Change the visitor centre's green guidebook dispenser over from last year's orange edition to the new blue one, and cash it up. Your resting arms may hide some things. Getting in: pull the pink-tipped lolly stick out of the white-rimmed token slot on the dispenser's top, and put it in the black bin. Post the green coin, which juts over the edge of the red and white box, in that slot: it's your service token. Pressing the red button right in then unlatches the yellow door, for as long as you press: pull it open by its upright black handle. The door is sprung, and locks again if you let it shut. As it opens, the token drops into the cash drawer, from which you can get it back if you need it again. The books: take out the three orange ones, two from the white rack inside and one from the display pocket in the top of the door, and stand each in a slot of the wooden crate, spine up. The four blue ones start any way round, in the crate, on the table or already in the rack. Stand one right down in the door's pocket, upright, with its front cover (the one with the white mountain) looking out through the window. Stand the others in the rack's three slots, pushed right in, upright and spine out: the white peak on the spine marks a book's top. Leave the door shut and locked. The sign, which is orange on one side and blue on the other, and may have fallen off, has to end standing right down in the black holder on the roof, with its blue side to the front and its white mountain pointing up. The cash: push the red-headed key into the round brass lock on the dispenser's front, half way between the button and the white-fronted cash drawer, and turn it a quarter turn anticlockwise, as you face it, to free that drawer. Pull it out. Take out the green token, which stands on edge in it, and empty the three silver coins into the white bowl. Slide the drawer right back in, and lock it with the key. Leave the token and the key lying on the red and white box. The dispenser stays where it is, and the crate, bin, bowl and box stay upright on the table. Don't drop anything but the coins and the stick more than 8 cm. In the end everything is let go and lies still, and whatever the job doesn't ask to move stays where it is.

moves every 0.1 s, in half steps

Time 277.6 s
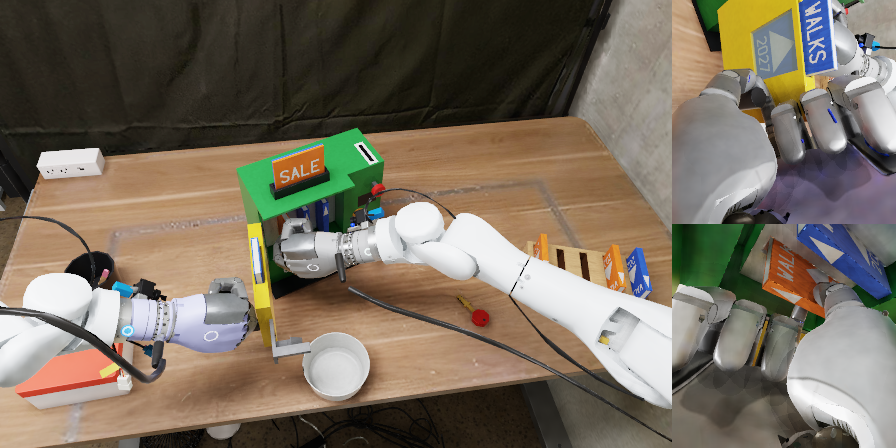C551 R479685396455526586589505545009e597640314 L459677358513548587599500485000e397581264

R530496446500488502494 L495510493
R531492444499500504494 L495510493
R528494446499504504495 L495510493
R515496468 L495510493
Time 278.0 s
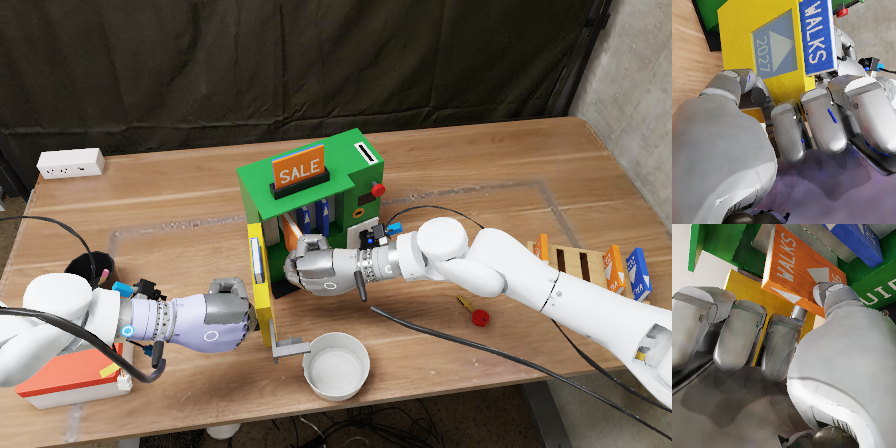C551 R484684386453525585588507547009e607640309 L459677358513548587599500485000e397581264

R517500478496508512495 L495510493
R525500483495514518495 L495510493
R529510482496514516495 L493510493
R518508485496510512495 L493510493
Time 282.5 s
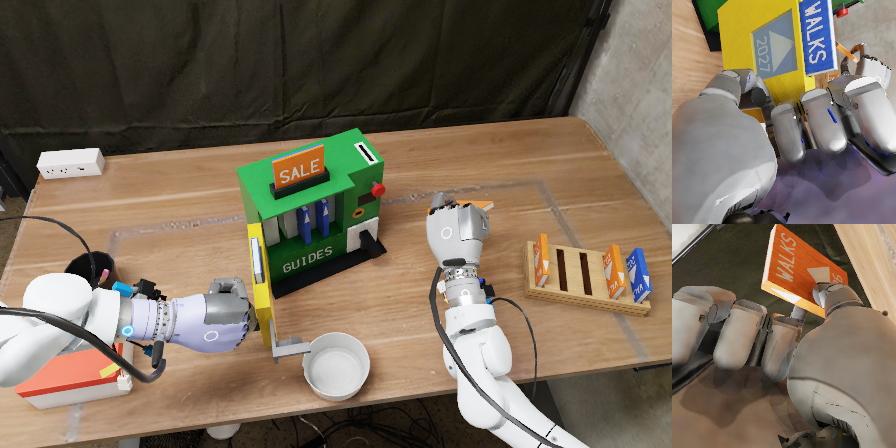C551 R556675403548545575506584446008e596666267 L459677358513548587599500485000e397581264

R571498511496530526495 L493510493
R571498511496530526495 L493510493
R573494511498530526495 L495510493
R572494509498530526495 L495510493
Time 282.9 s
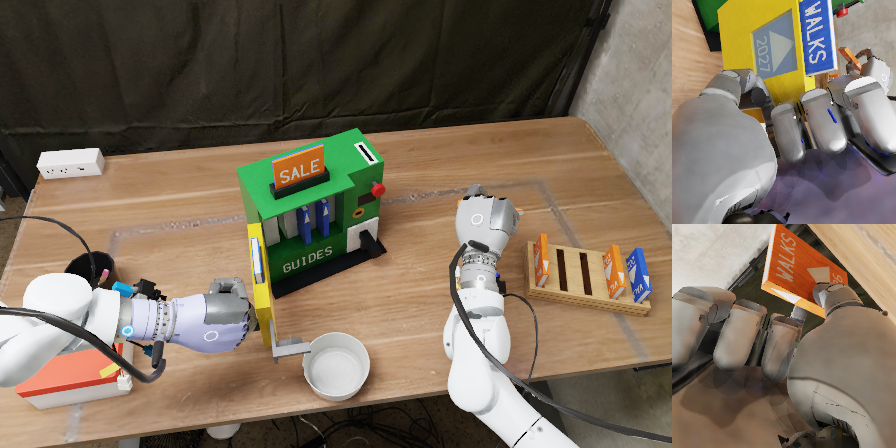C551 R571675405553556563479581446008e590667268 L459677358513548587599500485000e397581264

R574496507498532524495 L495510493
R572496507500532526495 L495510493
R572498505500530526495 L495510493
R572498503500530526495 L493510493
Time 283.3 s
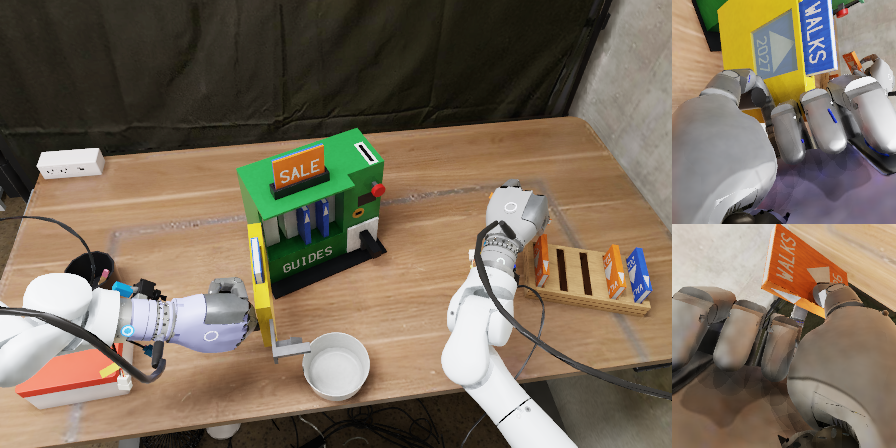C551 R585675405554567551453574453008e583667272 L459677358513548587599500485000e397581264

R571500500500530526495 L495510493
R568500502500530526495 L495510493
R569500500500530526495 L495510493
R567500498500530528495 L495510493
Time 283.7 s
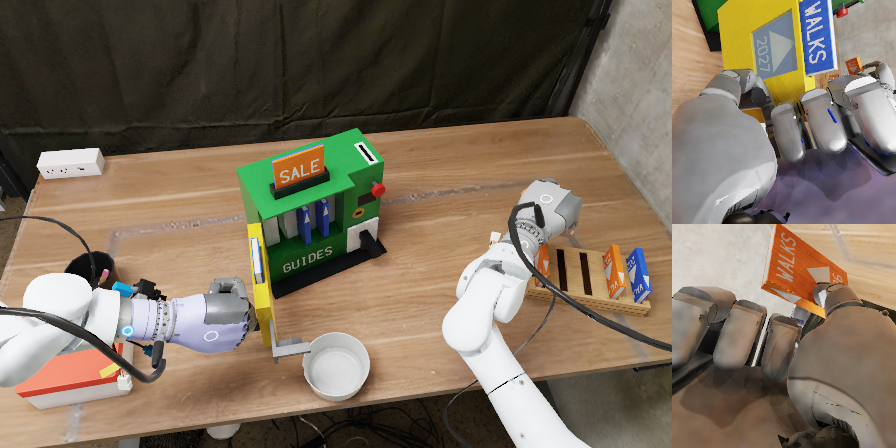C551 R599676405550577539431563465008e577666277 L459677358513548587599500485000e397581264

R566502494502530529495 L495510493
R562502493502530525495 L495510493
R539502496500518514495e465492517 L493510493
R531502497500514514495e464492513 L493510493
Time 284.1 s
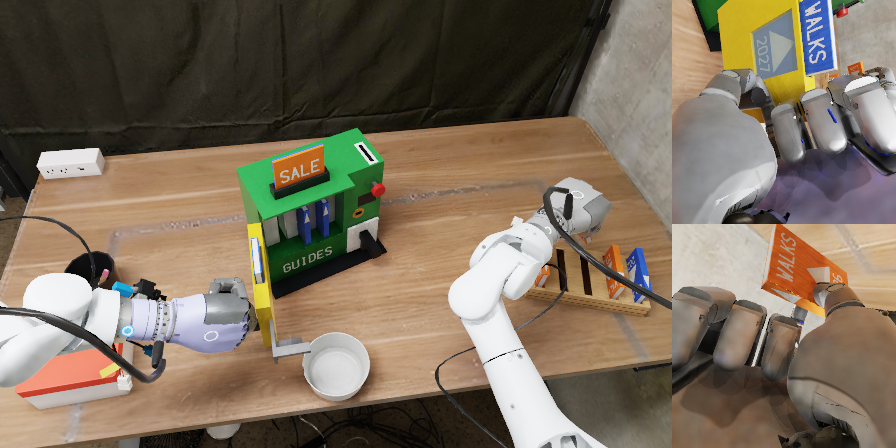C551 R609676404543584532417551477008e572664283 L459677358513548587599500485000e397581264

R534508491501518518495 L495510493
R538504491502518516495 L495510493
R523502495500512510495 L495510493
R517504496501510508495 L495510493
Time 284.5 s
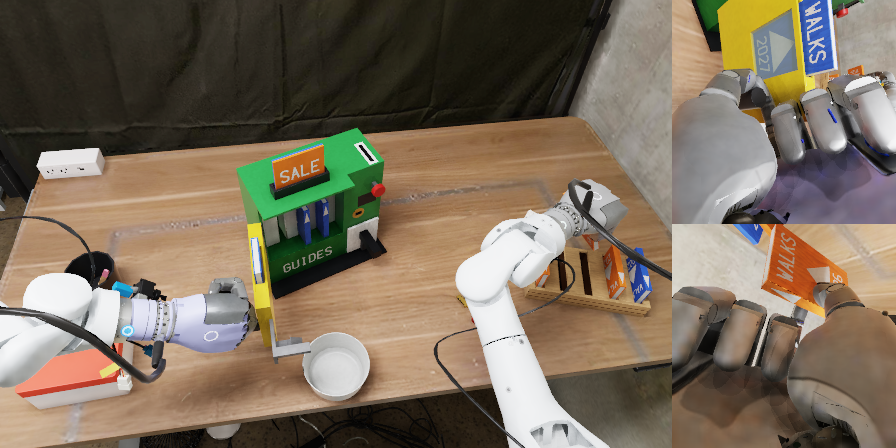C551 R614677402538588529411543487008e568662286 L459677358513548587599500485000e397581264

R515506494501510508495 L495510493
R515506494501508508495e479492507 L495510493
R513506494501508508495e479494507 L495510493
R513504494501508508495 L495510493
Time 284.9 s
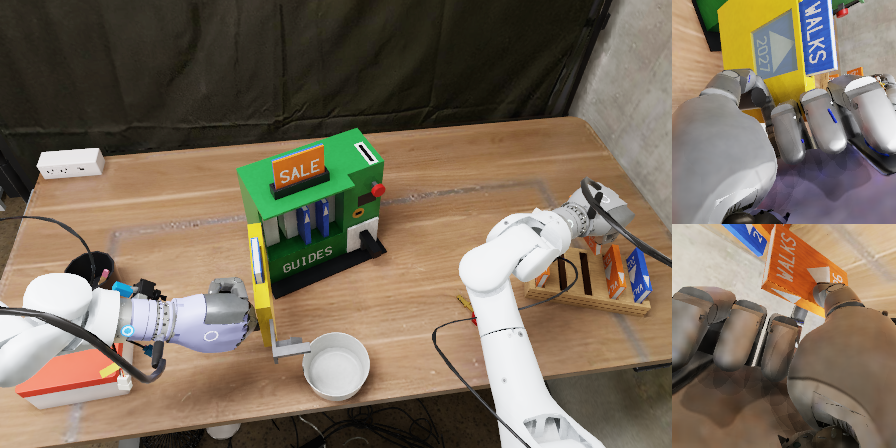C551 R617678401534590527408537492008e565661287 L459677358513548587599500485000e397581264

R515502494499508508495 L495510493
R511504496499506506495 L495510493
R506502499 L495510493
L495510493
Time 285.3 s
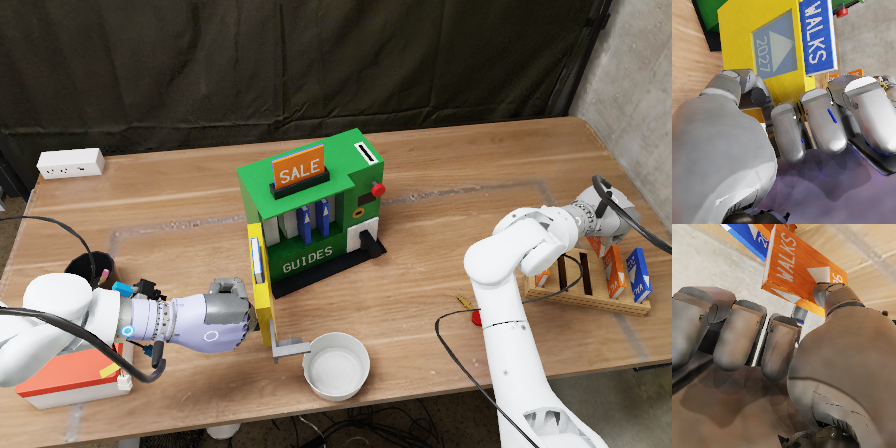C551 R619678400532591526406534496008e565660289 L459677358513548587599500485000e397581264

L495510493
L493510493
L493510493
L495510493
L495510493
L495510493
L495510493
L495510493
L495510493
L495510493
L495510493
R514506490502512510495 L495510493
R527514480503524523495 L495510493
R530518472504530529495 L495510493
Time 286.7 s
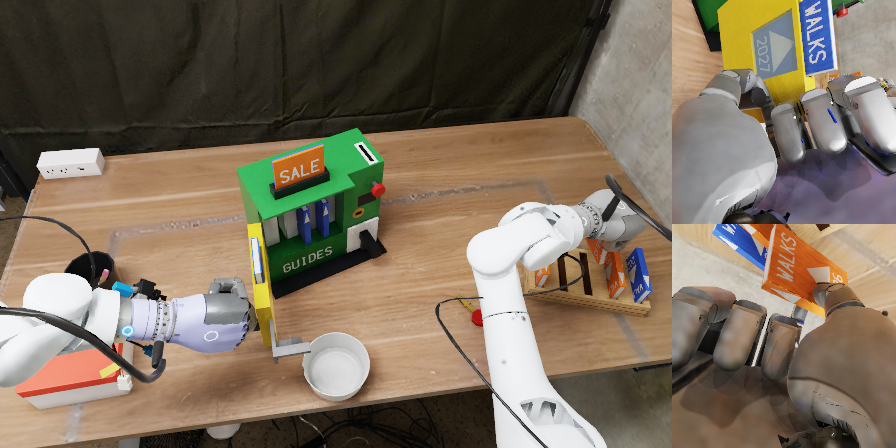C551 R622681398525594524403525506008e563658292 L459677358513548587599500485000e397581264

R528518472506532527495 L495510493
R521522471506530525495 L493510493
R514522474505524523495 L495510493
R509518481504516517495 L495510493
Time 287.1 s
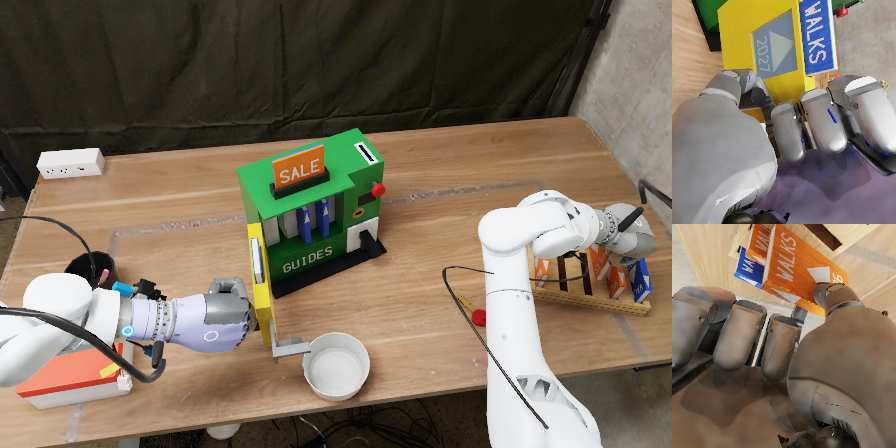C551 R625685392514596524403508524008e560655297 L459677358513548587599500485000e397581264

R505516491501510508495e485490508 L495510493
R501518496e484494502 L495510493
R498518500 L495510493
R502516498 L495510493
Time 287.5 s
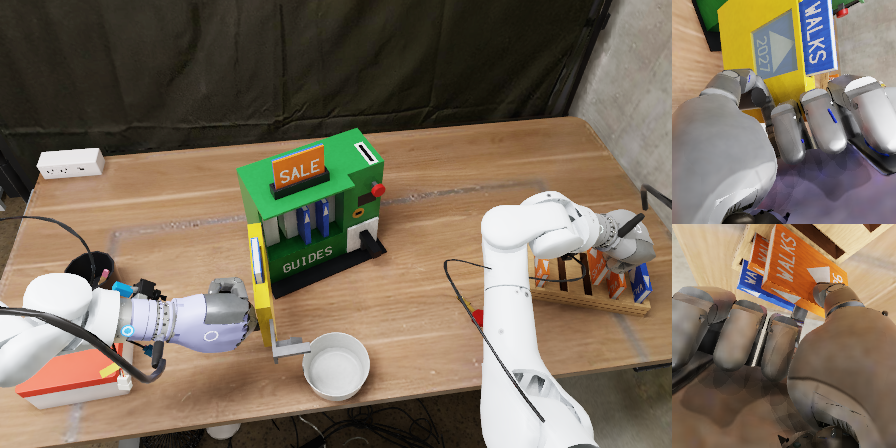C551 R626688392512596524404506527008e558654298 L459677358513548587599500485000e397581264

R503516496 L495510493
R503514496500502500495 L495510493
R503514496e490498499 L495510493
R502506498e488498498 L495510493
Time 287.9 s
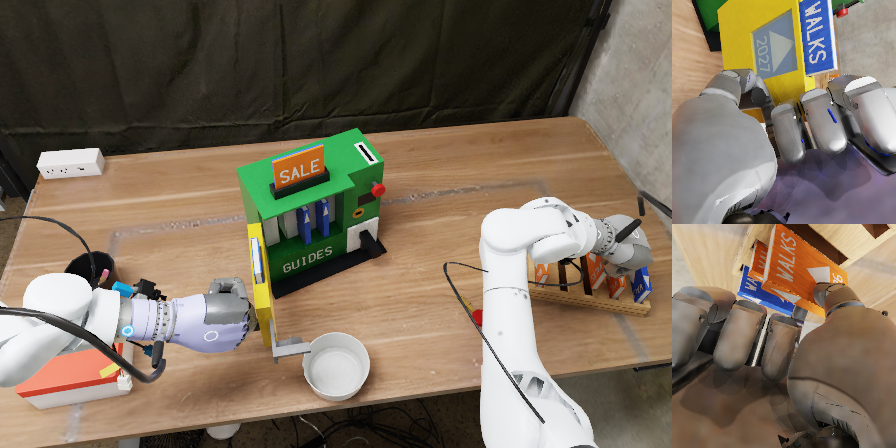C551 R626691391513596523404506527008e558654298 L459677358513548587599500485000e397581264

L495510493
L495510493
L495510493
L495510493
L495510493
L495510493
L495510493
L495510493
L495510493
L495510493
L495510493
L495510493
R498506498499502504495 L495510493
R496510497497504508495 L495510493
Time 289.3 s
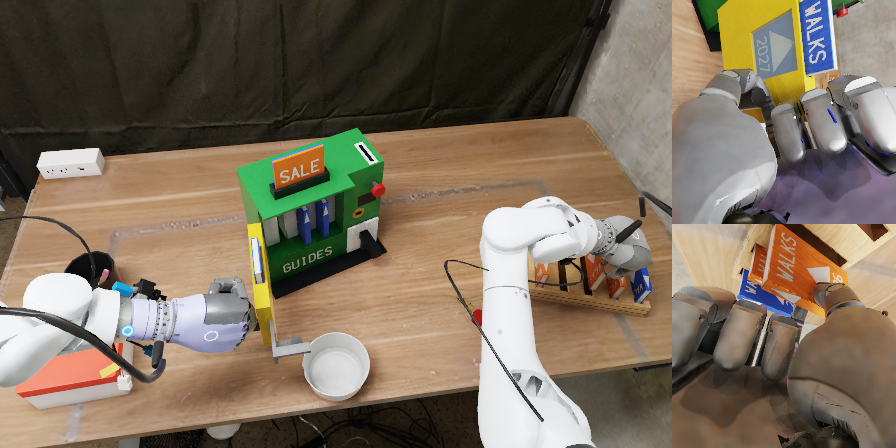C551 R626691391511597523404504528008e558653298 L459677358513548587599500485000e397581264

R498512498497504506495 L495510493
R498512498 L495510493
R500512498 L495510493
R503510496 L495510493
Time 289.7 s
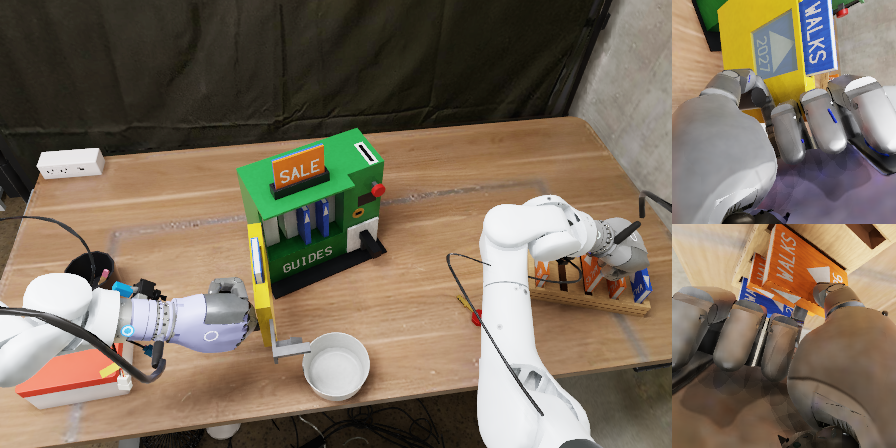C551 R625693391509597522404502529008e557652299 L459677358513548587599500485000e397581264

R503512496 L495510493
R503512496e492498497 L495510493
R503514496e490498499 L495510493
R498518498 L495510493
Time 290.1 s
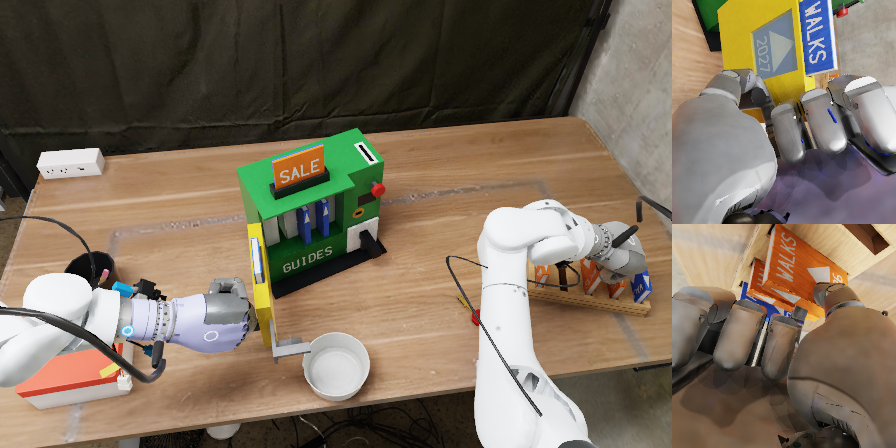C551 R625696391509597522404502529008e556652299 L459677358513548587599500485000e397581264

R500510498 L495510493
R500506498 L495510493
L495510493
L495510493
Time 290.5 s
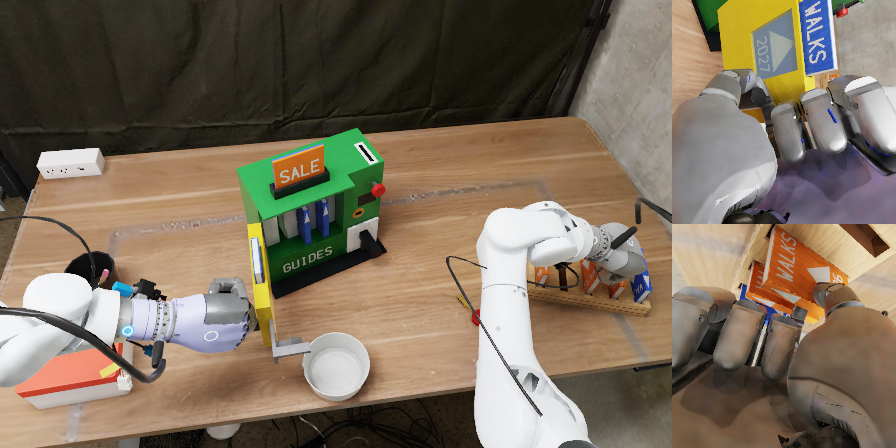C551 R625697391509597522404502529008e557652299 L459677358513548587599500485000e397581264

L495510493
L495510493
L495510493
L495510493
L495510493
L495510493
L495510493
L495510493
L495510493
R500518500 L495510493
R500536500 L493510493
R500526498498498500520 L495510493
R500506498498498500520 L495510493
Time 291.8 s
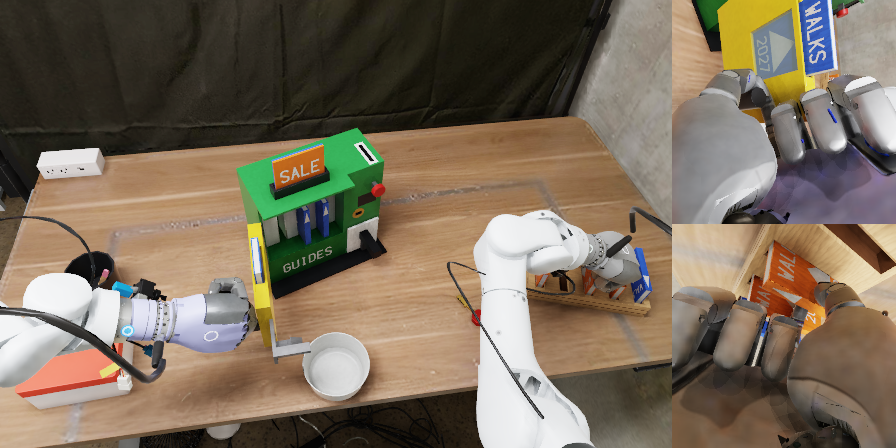C551 R626702390509597522404502529015e557653298 L459677358513548587599500485000e397581264

R500498502500500500513 L495510493
R497498504 L495510493
R497498504 L495510493
L495510493
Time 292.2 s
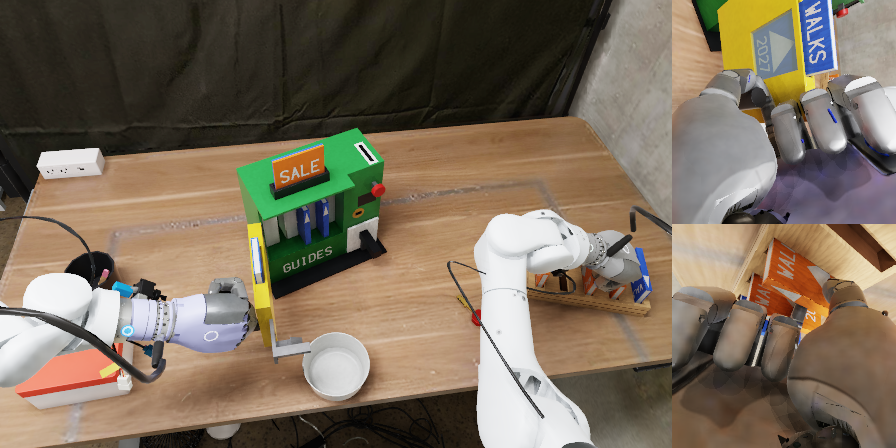C551 R626701391509597522404503529022e557653298 L459677358513548587599500485000e397581264

L495510493
R498480500 L495510493
R497460495 L495510493
R517448494504498501500 L495510493
R537450495505498505500 L495510493
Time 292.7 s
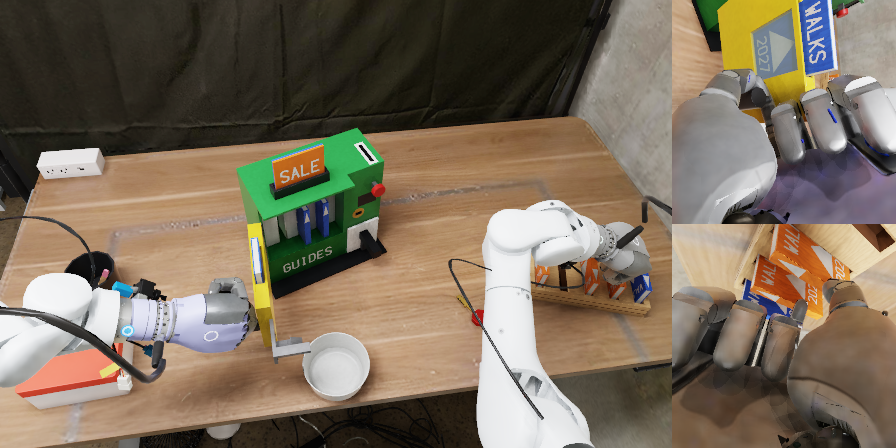C551 R627694390508597522404501528022e558653298 L459677358513548587599500485000e397581264

R562466489503498505500 L495510493
R575478487503500505500 L495510493
R569488484503500505500 L495510493
R559496487 L495510493
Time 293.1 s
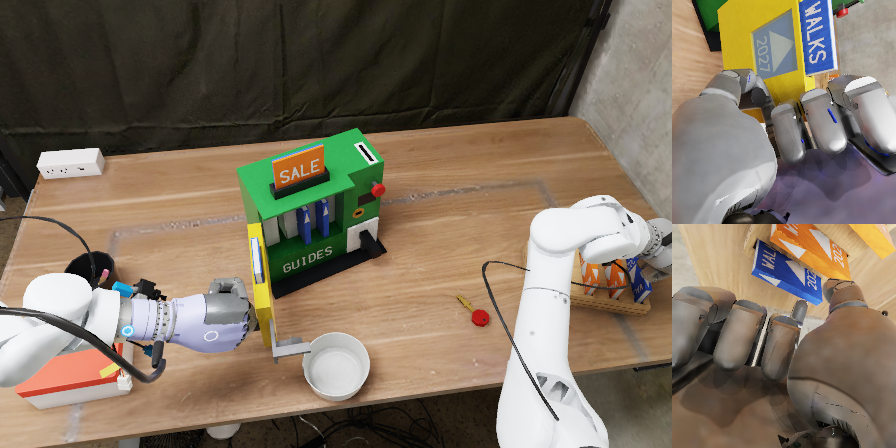C551 R640689388505597525404498528022e564656297 L459677358513548587599500485000e397581264

R548504489501498504500 L495510493
R540508490 L495510493
R536504489502500502500 L495510493
R523504493 L495510493
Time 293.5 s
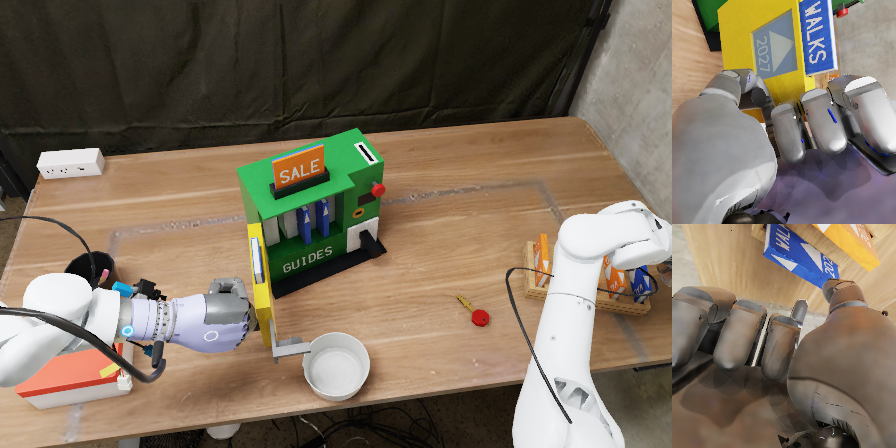C551 R647691386502597526404495527022e568657296 L459677358513548587599500485000e397581264

R513508496 L495510493
R504514499 L495510493
R500516498 L495510493
R500518498 L495510493
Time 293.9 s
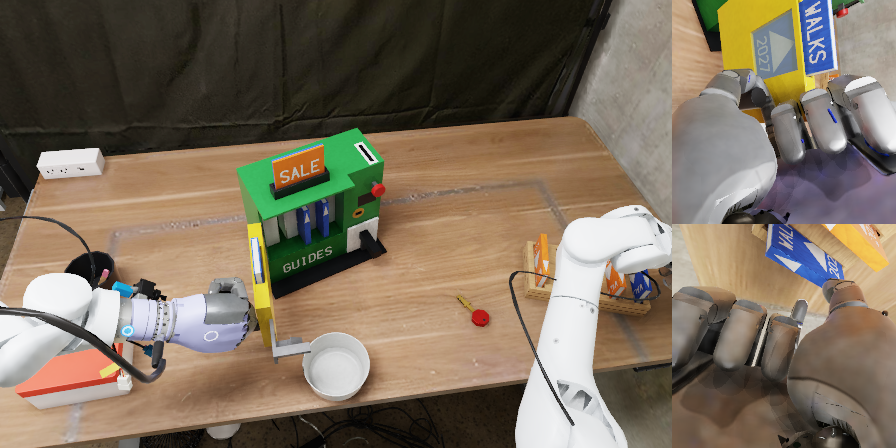C551 R649693386502596526404495527022e569658296 L459677358513548587599500485000e397581264

R500518498 L495510493
R501518496 L495510493
R501510496 L495510493
R498506498 L495510493
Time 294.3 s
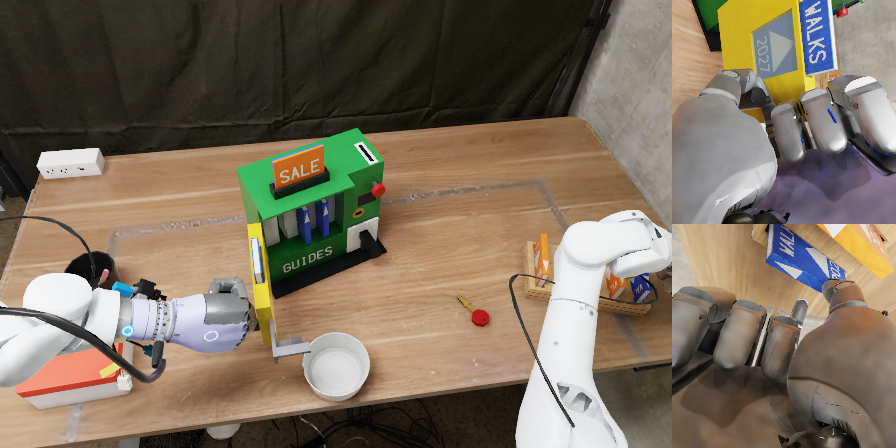C551 R649695386502596526404495527022e569658295 L459677358513548587599500485000e397581264

L495510493
L495510493
L495510493
L495510493
L495510493
L495510493
L495510493
L495510493
L495510493
L495510493
L495510493
R500514500500498502500 L495510493
R502526500 L495510493
R504532499 L495510493
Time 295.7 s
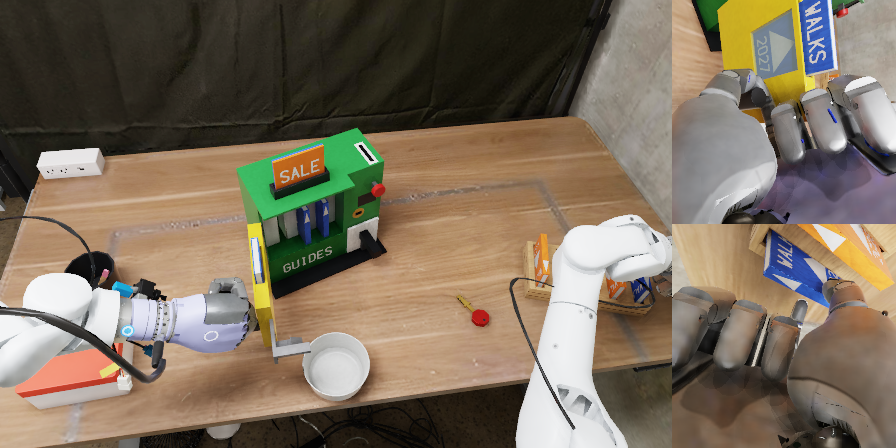C551 R648699386501596526404494526022e569658294 L459677358513548587599500485000e397581264

R504532501500498498500 L495510493
R502520500500498500476 L495510493
R502508498498498500476 L495510493
R502498500500498500495 L495510493
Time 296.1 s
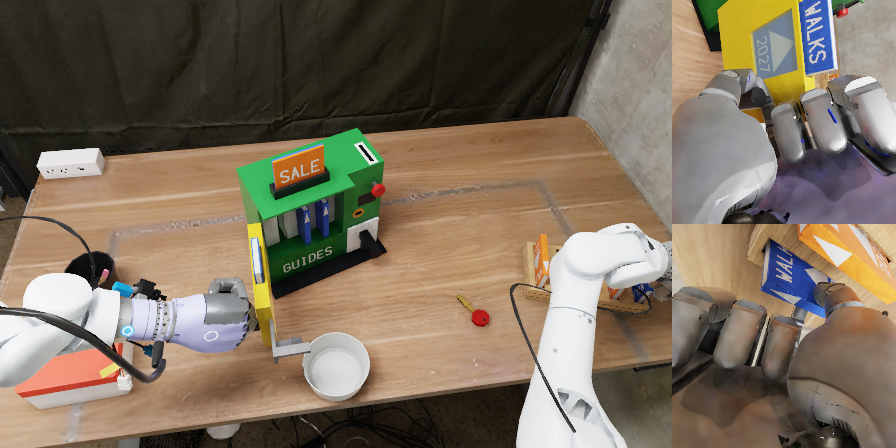C551 R648702386501596526403494525009e569659294 L459677358513548587599500485000e397581264

R502498500500500500495 L495510493
R502500500500500500495 L495510493
R502486500497500491495 L495510493
R502472500496500483495 L495510493
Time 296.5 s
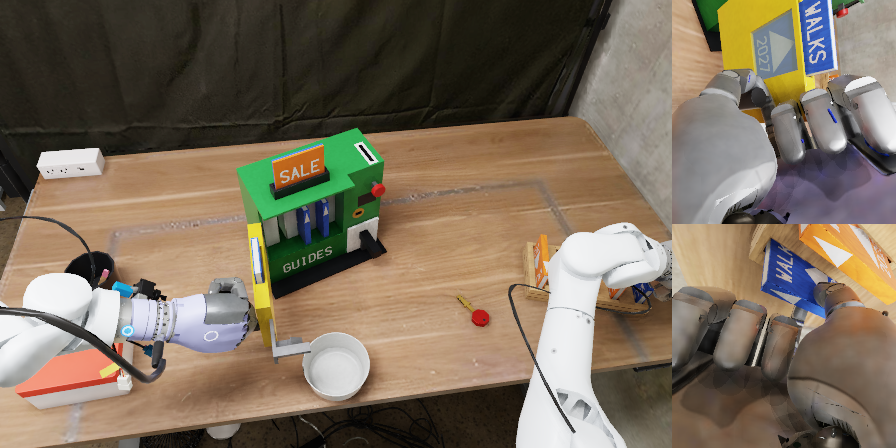C551 R648701386504597525403497525009e569659293 L459677358513548587599500485000e397581264

R502440502497500481495 L495510493
R501420504498498488495 L495510493
R491416519501488482495 L495510493
R481422530502478472495 L495510493
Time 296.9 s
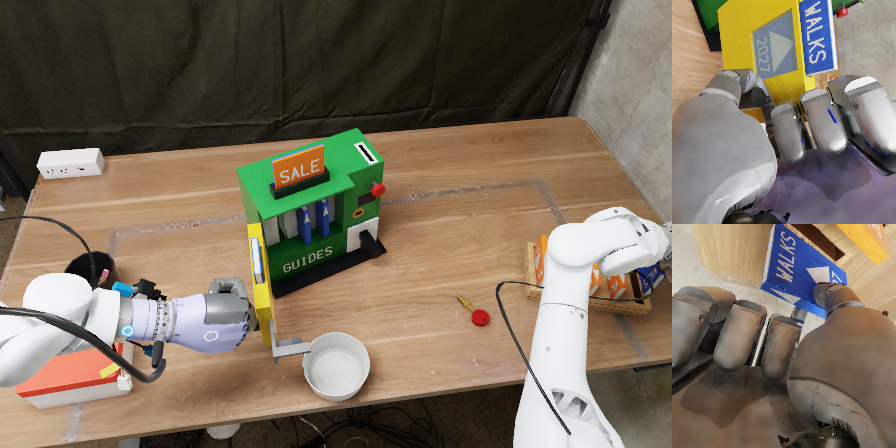C551 R648687388515596524403510521008e568659293 L459677358513548587599500485000e397581264

R463442531501474468495 L495510493
R457452528499472469495 L495510493
R471472518499482482495e516514472 L495510493
R491486505501494492495e516506488 L495510493
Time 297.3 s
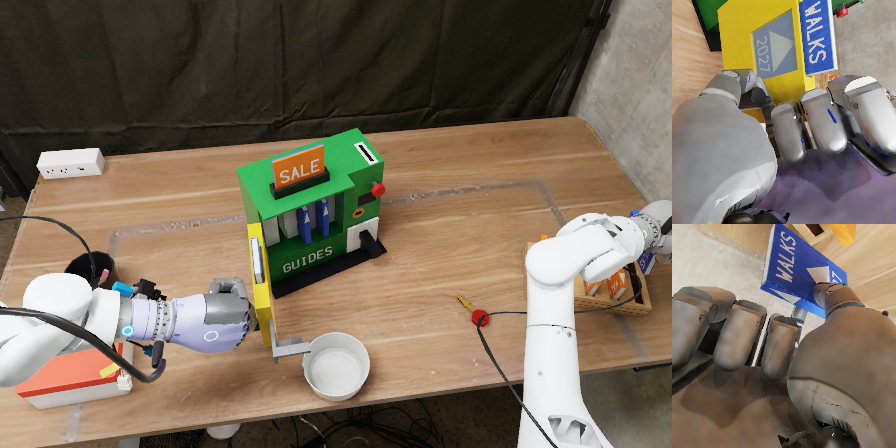C551 R641680392526593527404525507008e569662287 L459677358513548587599500485000e397581264

R500494500 L495510493
R500496502 L495510493
R502494502 L495510493
R502494502 L495510493
R502494500 L495510493
R502494500 L495510493
R502494502 L495510493
R502494502 L495510493
R502496502 L495510493
R502496502 L495510493
R502494500 L495510493
R502494500 L495510493
R478482511498488488495 L495510493
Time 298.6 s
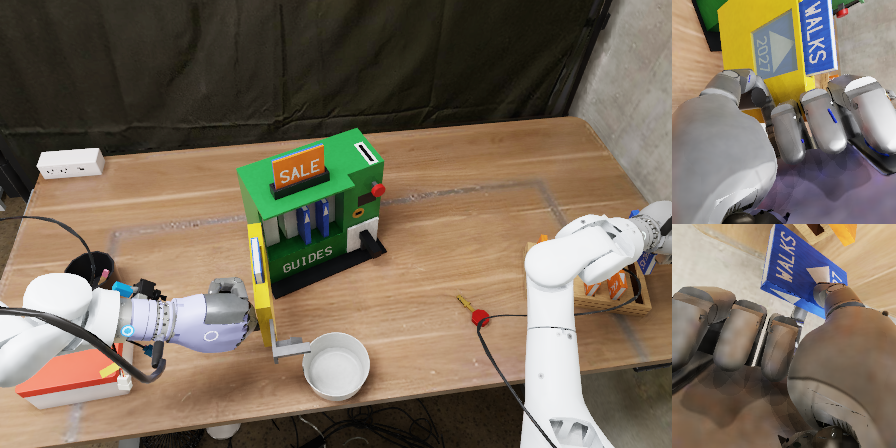C551 R641679392528592527404527505008e569663285 L459677358513548587599500485000e397581264

R455472520498478475495 L495510493
R438472525499472469495 L495510493
R434478522497470469495 L495510493
R428480520496470471495e527516454 L495510493
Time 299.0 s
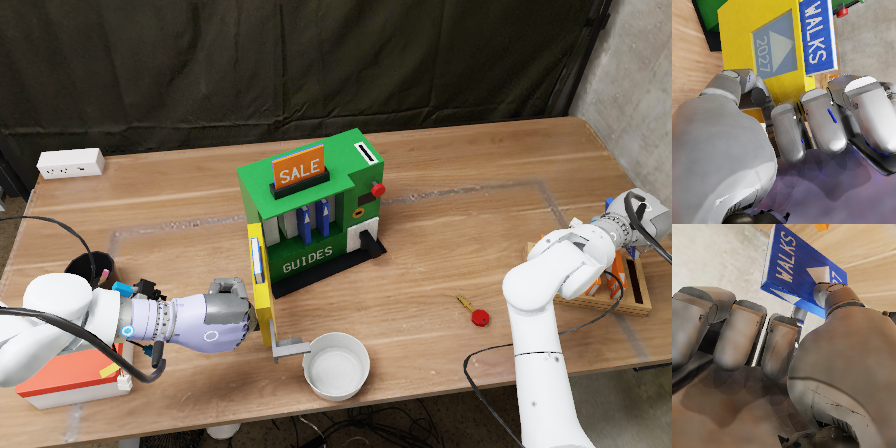C551 R629675396540586531412545488008e570665278 L459677358513548587599500485000e397581264

R427482517498470471495e529514456 L495510493
R454488511499480482495 L495510493
R450494509498480484495 L495510493
R440486511500476476495 L495510493
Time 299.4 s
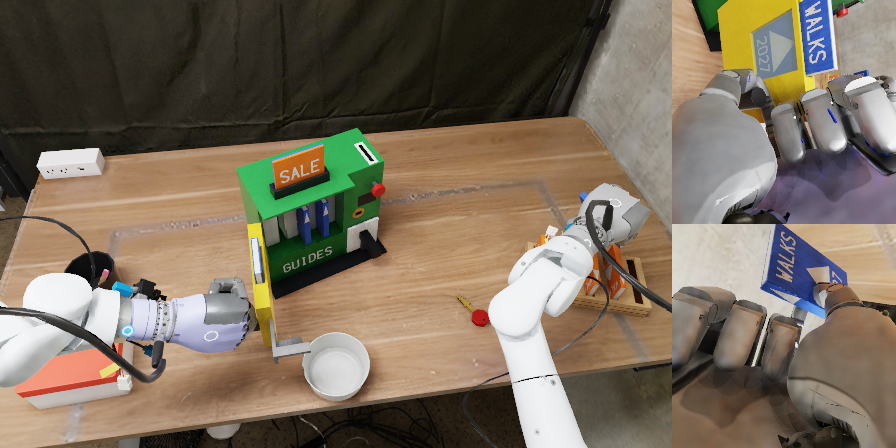C551 R619672399547580538422557475008e574667272 L459677358513548587599500485000e397581264

R450492509499482482495 L495510493
R450496507498482484495 L495510493
R440490509499476478495 L495510493
R450494507499480482495 L495510493
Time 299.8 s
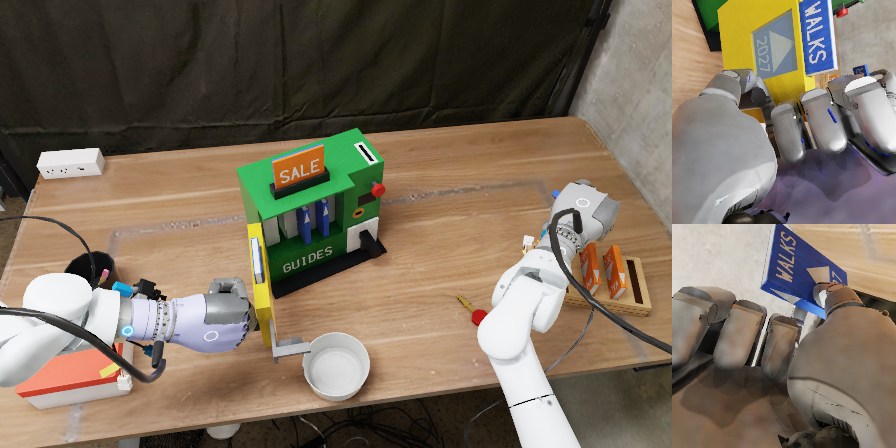C551 R608672400551574544435566464008e577668267 L459677358513548587599500485000e397581264

R447496504499480482495 L495510493
R436492507499476478495 L495510493
R447496504500480484495 L495510493
R447498502501480482495 L495510493
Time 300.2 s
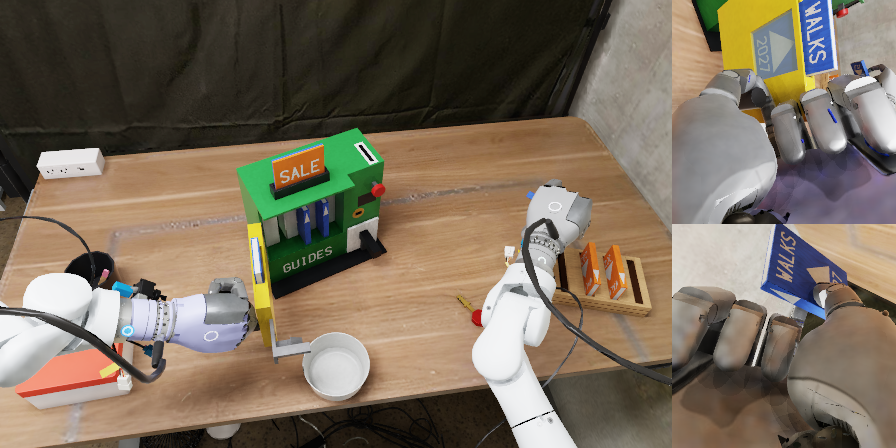C551 R599671401553569550447573456008e580668263 L459677358513548587599500485000e397581264

R437496503502476476495 L495510493
R445498502499480482495 L495510493
R445502500498480484495 L495510493
R435496500501476478495 L495510493
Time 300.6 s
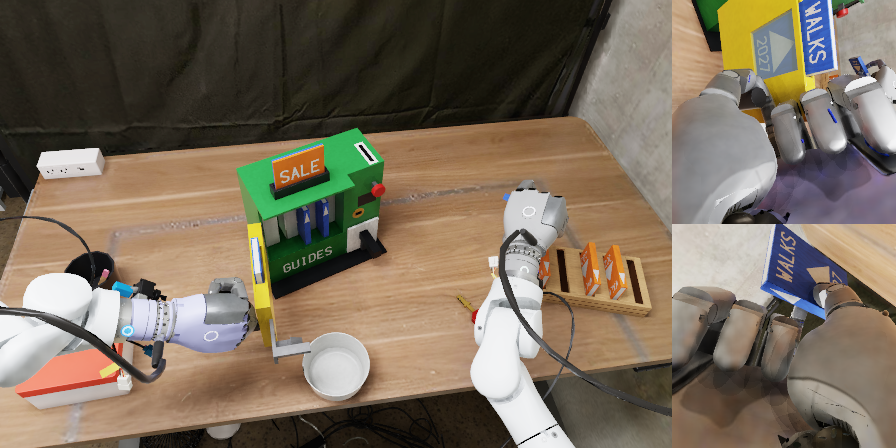C551 R587671402554560559466579450008e584668260 L459677358513548587599500485000e397581264

R448498498501480482495 L495510493
R446502498500480484495 L495510493
R436500498501476478495 L495510493
R446500498501480482495 L495510493
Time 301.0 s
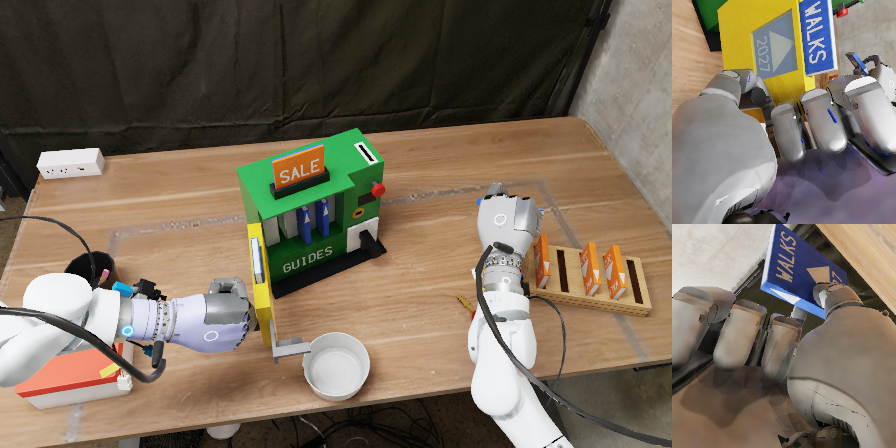C551 R575671401552553567484583446008e589668258 L459677358513548587599500485000e397581264

R446504496500480484495 L495510493
R436500496501476478495 L495510493
R446502496501480482495 L495510493
R446502494502480484495 L495510493
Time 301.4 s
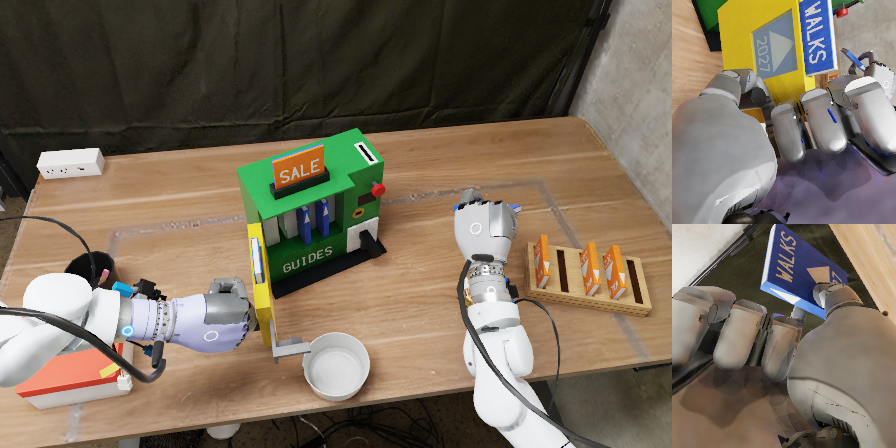C551 R565672401549547574502584446008e593667257 L459677358513548587599500485000e397581264

R434502492503474478495 L495510493
R448504494500480484495 L495510493
R451504493500480484495 L495510493
R437502491503474478495 L495510493
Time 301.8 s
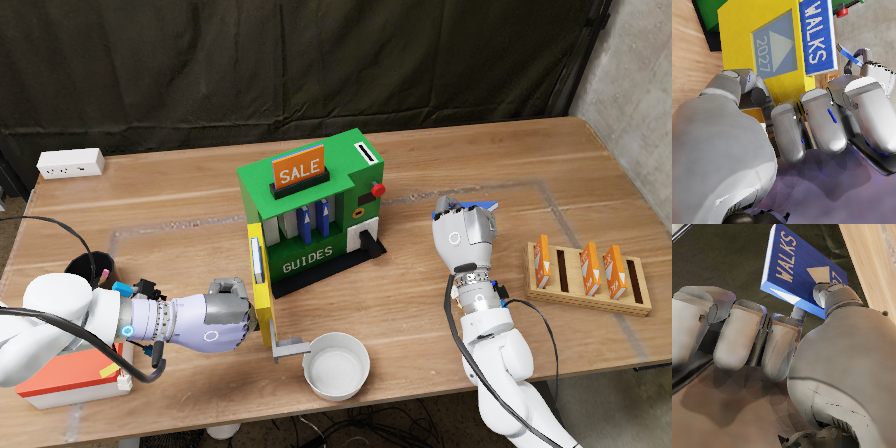C551 R554674399542540581521583448008e597666257 L459677358513548587599500485000e397581264

R451502493503480482495 L495510493
R449504492502480484495 L495510493
R437502491505474479495 L495510493
R451500493502480484495 L495510493
